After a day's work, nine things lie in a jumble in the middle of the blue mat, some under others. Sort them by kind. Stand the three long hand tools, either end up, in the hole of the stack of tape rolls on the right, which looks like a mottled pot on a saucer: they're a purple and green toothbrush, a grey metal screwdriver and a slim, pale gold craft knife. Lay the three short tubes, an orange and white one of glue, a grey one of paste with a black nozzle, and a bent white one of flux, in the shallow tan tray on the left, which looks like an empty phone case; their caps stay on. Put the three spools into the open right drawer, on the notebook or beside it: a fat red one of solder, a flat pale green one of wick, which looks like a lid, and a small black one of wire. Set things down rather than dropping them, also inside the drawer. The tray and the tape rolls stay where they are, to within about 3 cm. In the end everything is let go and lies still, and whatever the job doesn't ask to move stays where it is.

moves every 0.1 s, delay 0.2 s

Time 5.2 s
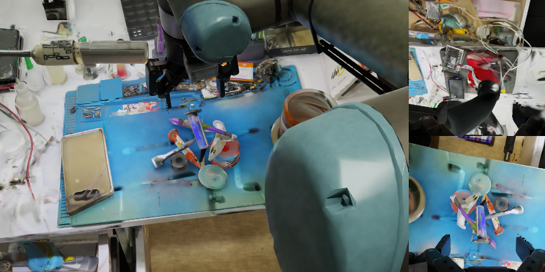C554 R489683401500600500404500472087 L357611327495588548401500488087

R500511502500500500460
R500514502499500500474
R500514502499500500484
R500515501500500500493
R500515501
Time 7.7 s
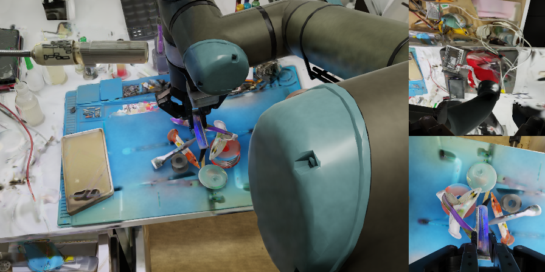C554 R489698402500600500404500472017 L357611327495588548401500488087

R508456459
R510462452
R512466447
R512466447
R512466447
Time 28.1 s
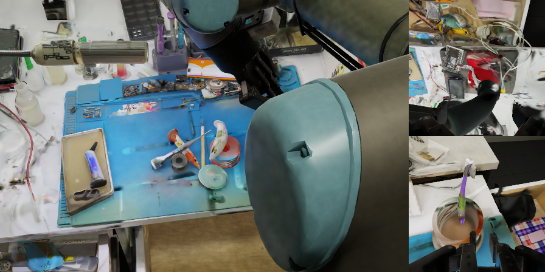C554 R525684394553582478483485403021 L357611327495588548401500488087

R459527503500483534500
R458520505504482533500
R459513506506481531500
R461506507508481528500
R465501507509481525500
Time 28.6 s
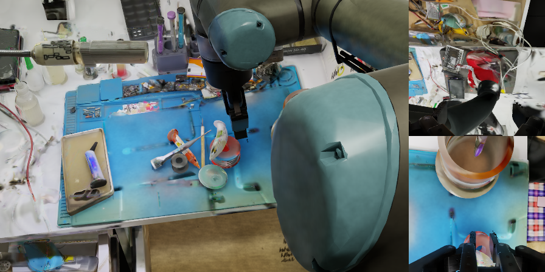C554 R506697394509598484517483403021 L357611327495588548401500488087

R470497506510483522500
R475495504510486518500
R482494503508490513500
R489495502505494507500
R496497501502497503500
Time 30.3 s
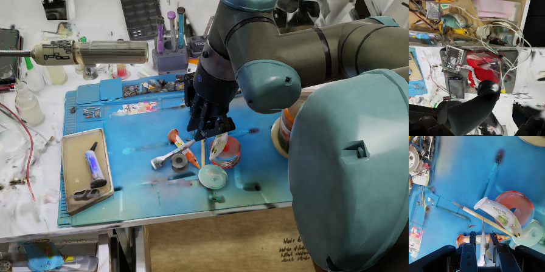C554 R488701397472596497548512413021 L357611327495588548401500488087

R497511499
R497509500
R498507500
R498505500
R499503500500500500479
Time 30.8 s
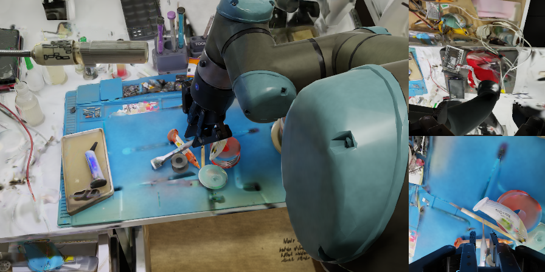C554 R487705397472596497548512413021 L357611327495588548401500488087

R500502500500500500479
R500502500500500500479
R500502500500500500492
R500501500500500500492
R500501500500500500492
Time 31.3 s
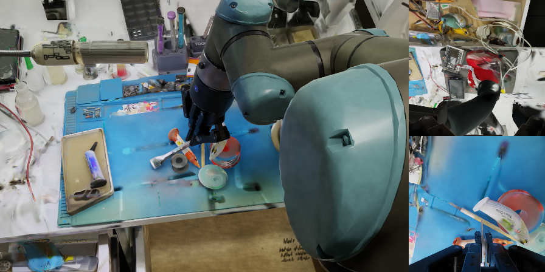C554 R487706397472596497548512413008 L357611327495588548401500488087

R503492500
R505483500
R512465501501500499492
R517454503502499497492
R530453507505498492492
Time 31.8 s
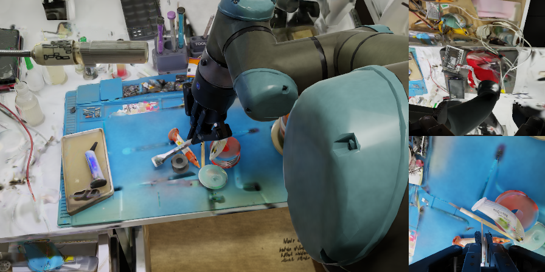C554 R488702396472596497548511413008 L357611327495588548401500488087

R539460511507497487492
R547465513509496484492
R548466514509496484492
R549467513510496484492
R548467513510496485492
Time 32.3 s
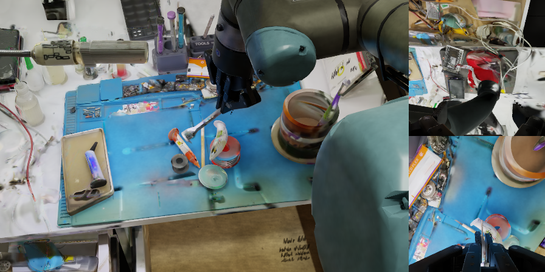C554 R504685400488599505553511416008 L357611327495588548401500488087

R549467513510496484492
R549468513509496484492
R549468513509496484492
R548468512509496485492
R530479508506497490492
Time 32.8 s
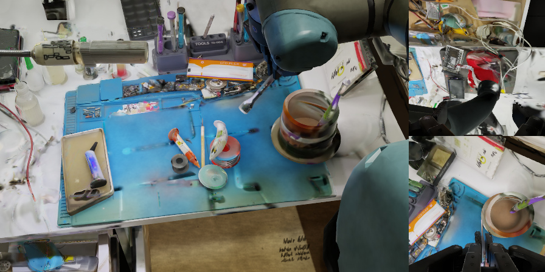C554 R526671407512597520561509422008 L357611327495588548401500488087

R513490503503499496492
R500498500
hold
R500498500
R500498500
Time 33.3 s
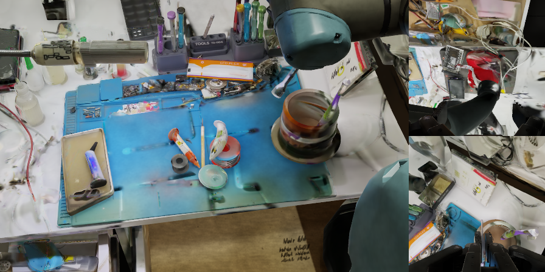C554 R536664409521594527565507424008 L357611327495588548401500488087

hold
hold
R501501502501499498492
R503505506503497493492
R506509510507495486492
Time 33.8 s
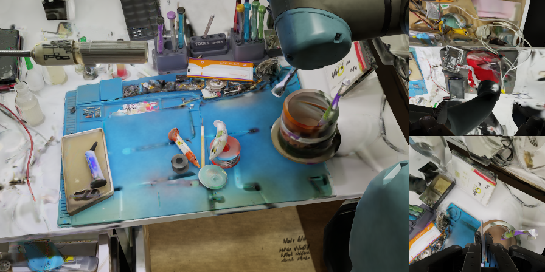C554 R536664410521594528565508424008 L357611327495588548401500488087

R508511511510493481492
R508509510513492477492
R508505505513493476492
R506501499513495477492
R505497494511497480492
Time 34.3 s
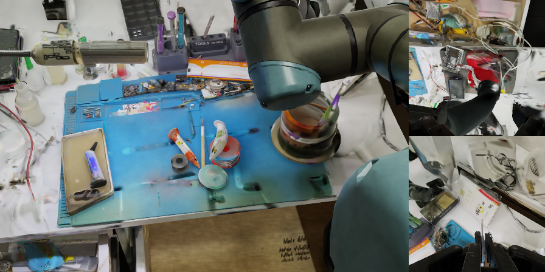C554 R539666414540580544572502431008 L357611327495588548401500488087

R503496491509498483492
R502497493506499489492
R501500496503499495492
hold
R500502499
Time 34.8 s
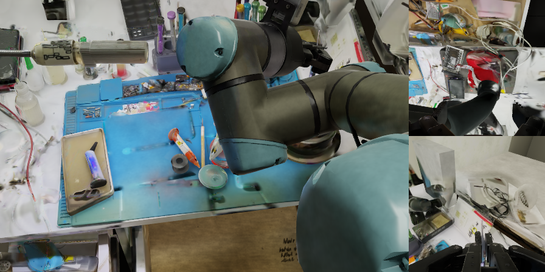C554 R540665412557559557574493434008 L357611327495588548401500488087

hold
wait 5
R500505500
R500510500
R500514500
R500514500
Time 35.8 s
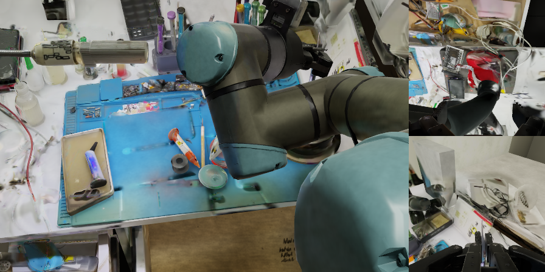C554 R541666411557559558575493434008 L357611327495588548401500488087

R500513500
R500513501
R500513501
R500514500
R500513500
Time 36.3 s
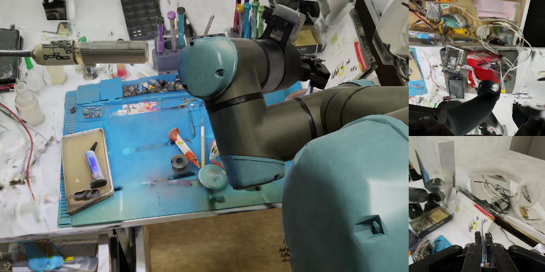C554 R540672411557559558575493434008 L357611327495588548401500488087

R500513500
R500513500
R500514500
R500514500
R500513500
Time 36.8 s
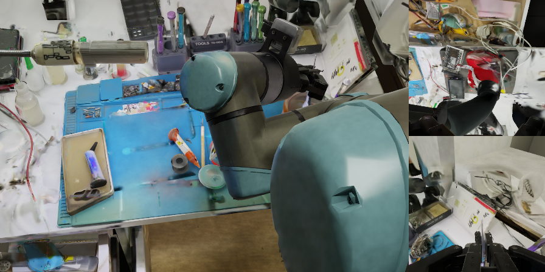C554 R541679411557559558575493434008 L357611327495588548401500488087

R500513500
R500513500
R500511500
R500508500
R500505501
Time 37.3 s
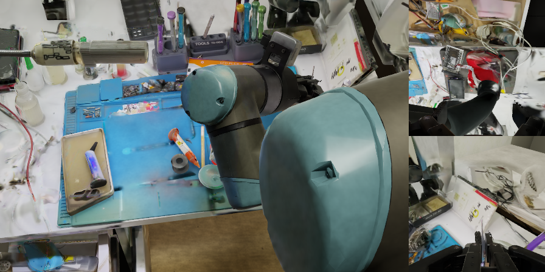C554 R541685411557559558575493434008 L357611327495588548401500488087

R500504501
R500502500500500500514
R500500500500500500513
R500500500500500500513
R500499501500500500505
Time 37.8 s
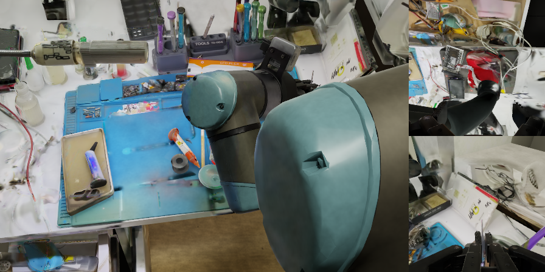C554 R541687411557559558575493434012 L357611327495588548401500488087

R496493496
R491487492
R486478487500500500516
R485476486500501500516
R490483490500501500516
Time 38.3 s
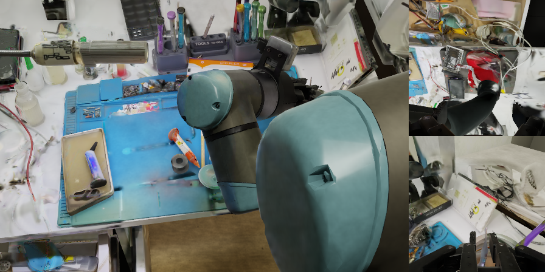C554 R539685409557559557575492434021 L357611327495588548401500488087

R496493496
hold
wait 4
R496502501499498501500
R485510501494495505500
R470520499487491509500
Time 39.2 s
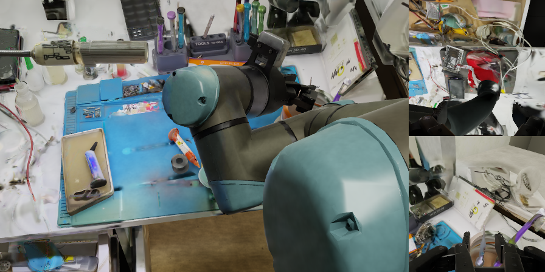C554 R535680406557559557574492434037 L357611327495588548401500488087

R456528493481488514500
R446531486477485517500
R440528477476485519500
R440522471476486519500
R446514468479489518500
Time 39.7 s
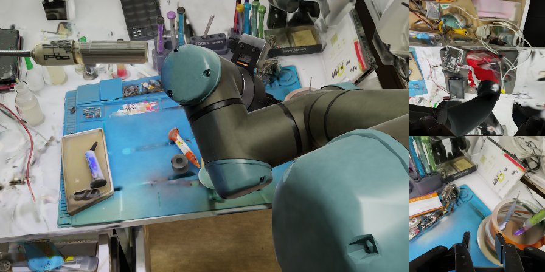C554 R518691403535581546586492449037 L357611327495588548401500488087

R456507471483491515500
R472502480489494510500
R487500490495497504500
R497500497
hold
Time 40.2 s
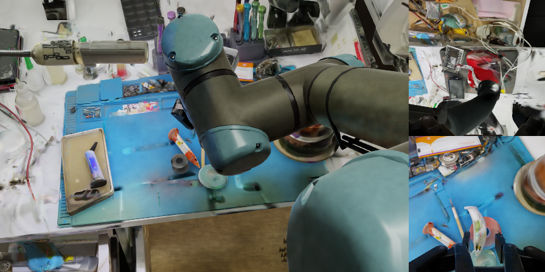C554 R499696390510596525593500464037 L357611327495588548401500488087

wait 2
R500504501
R500508502
R501511502
R502512502
R502512502
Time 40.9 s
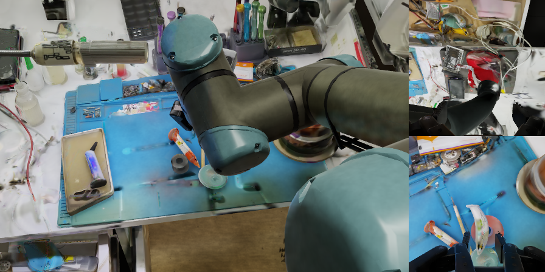C554 R498697391509597525594500465037 L357611327495588548401500488087

R501513502
R501511501
R501510501
R501507500
R501505500
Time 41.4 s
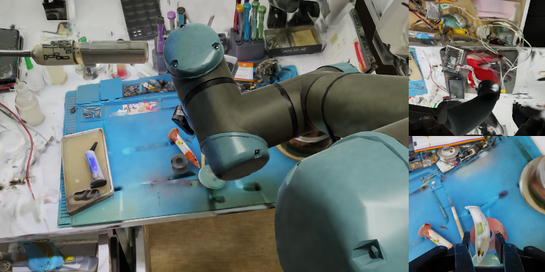C554 R499701392509596525594500465037 L357611327495588548401500488087

R500503499500500500463
R500503499500500500463
R500503499500500500463
R500502499499500500478
R500502499499500500480
